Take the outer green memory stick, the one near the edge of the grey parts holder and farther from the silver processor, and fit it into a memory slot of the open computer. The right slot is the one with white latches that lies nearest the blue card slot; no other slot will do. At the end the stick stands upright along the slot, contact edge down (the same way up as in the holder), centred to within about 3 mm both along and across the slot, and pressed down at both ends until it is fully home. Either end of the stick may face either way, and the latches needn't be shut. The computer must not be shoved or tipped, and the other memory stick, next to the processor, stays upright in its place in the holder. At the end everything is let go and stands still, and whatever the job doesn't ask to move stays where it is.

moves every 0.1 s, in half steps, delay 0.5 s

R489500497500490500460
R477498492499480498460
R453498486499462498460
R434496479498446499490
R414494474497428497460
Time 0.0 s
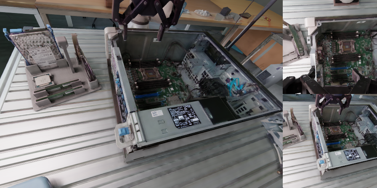C553 R508545327501600509598497519087

R398494468497416497463
R387494464497408497478
R382494462496402495479
R378494463496400495484
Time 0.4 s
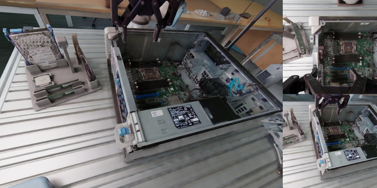C553 R505545326500600509596497529062

R378494463495400495494
R378500463495400495500
R378504463495400497500
R380516462495398497500
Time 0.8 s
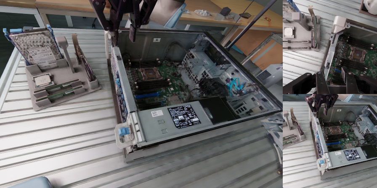C553 R493545323499600508579496561031

R380524462497398497500
R385540465497398497500
R389552466496398495500
R400568469496398495500
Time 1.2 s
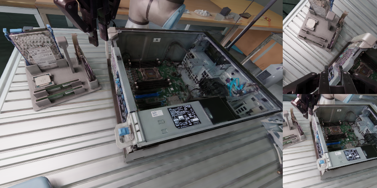C553 R478544318498600506547496588026

R410580473496398495500
R425594477495400495500
R438604479495402495500
R455614485497426497500
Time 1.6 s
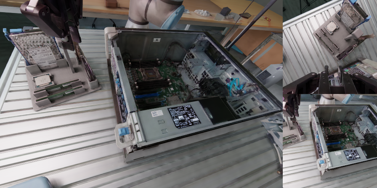C553 R464548314498600503506497600026

R464620489498450499500
R476616494499472498500
R484612496500486500500
R491598498500494500500
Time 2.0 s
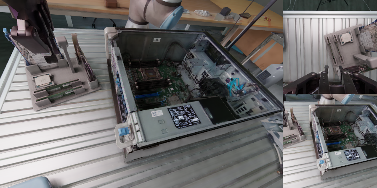C553 R455556311499600501469498595026

R496586499
R498568501
R499556502
R501538502
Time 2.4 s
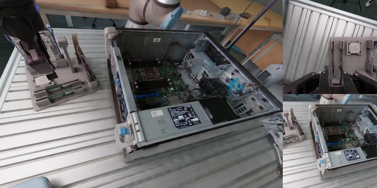C553 R450570309500600500447500585026

R501524502
R500514500
R500508500
R500504500
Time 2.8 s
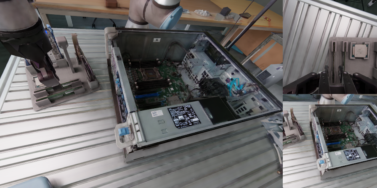C553 R450581309500600500445500584026

hold
hold
hold
hold
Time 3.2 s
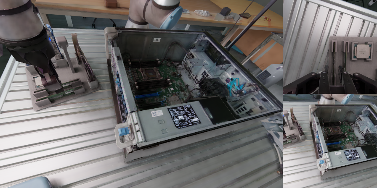C553 R450584309500600500445500584026

R498508501
R496518501
R494530502
R494540502
R494544502
R494544502
R496538501
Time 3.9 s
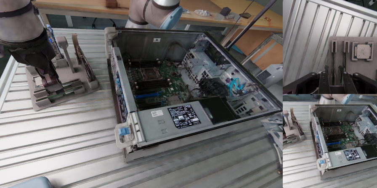C553 R449585309500600500445500584026

R496532501
R498522501
R499514502
R499506502
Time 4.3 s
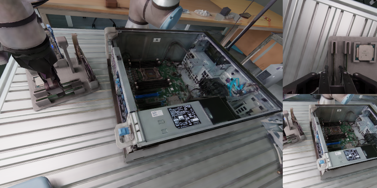C553 R449589309500600500445500584026

hold
hold
hold
R498500501500502500474
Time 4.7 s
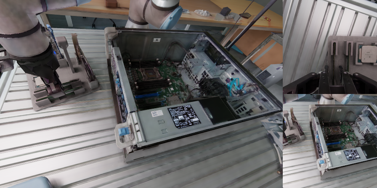C553 R449593309500600500445500584026

R500500500500500500474
R499500498500500500474
hold
R499500498500500500483
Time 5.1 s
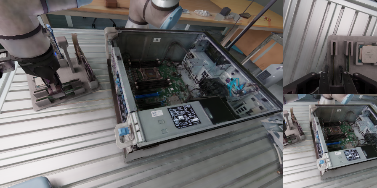C553 R449593310500600500445500584026

hold
hold
hold
hold
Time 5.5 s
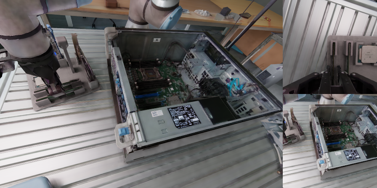C553 R449593310500600500445500584009

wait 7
R500490500
R500480500
R500460500
R500442500
R500418500
R500400500
R500402500
R498410501
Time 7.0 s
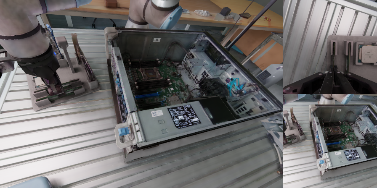C553 R449592309500600500445500584001

R498434501
R498458501
R498474501
R498486501
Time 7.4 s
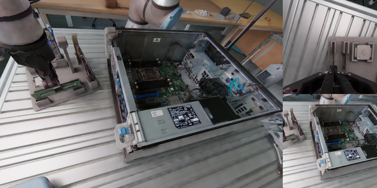C553 R449583309500600500445500584001

R498492501
R498494501
R498496501
hold
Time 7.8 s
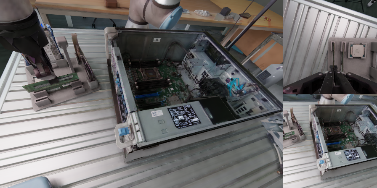C553 R449576309500600500445500584001

hold
hold
hold
hold
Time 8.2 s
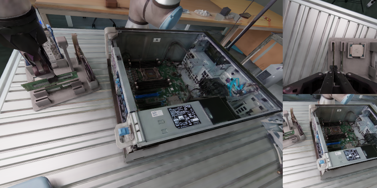C553 R449575309500600500445500584001

R500480500
R500458500
R502416499
R502380501
R520346505500504500498
R540324510500506500498
R582332519500512500498
R621346527500514500498
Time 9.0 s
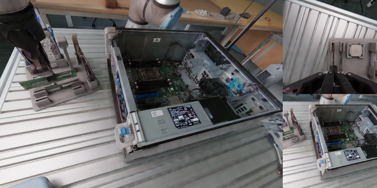C553 R448571309500600500445500584001

R659386538500518500498
R686422543500518500498
R704454548500520500498
R713480552499520498498
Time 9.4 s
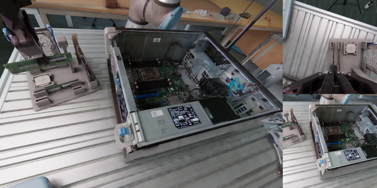C553 R451553310500600500447500585001

R717492553499520498498
R718498555499520498498
R718508555500520500498
R718516555502520499498
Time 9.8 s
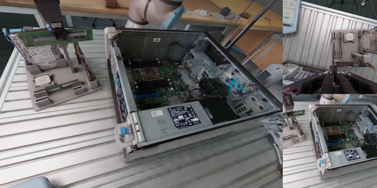C553 R470539314500600500453500588001

R705548552502520499498
R694580549502520499498
R656624539500518500498
R620660532500514500498
